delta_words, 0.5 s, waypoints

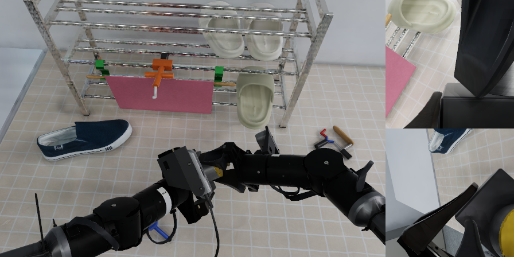R 39 548 291, -82 49 29, 46 87 -16, 58. L 13 565 283, 54 55 64, 41 49 -77, 91. Camera 764, 0 81 58, 100 0 0

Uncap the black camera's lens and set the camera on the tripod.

R right 28 up 11 away 6 tipnear 1 ccw 2 close 1 L up 2 away 1 tipaway 0 close 41
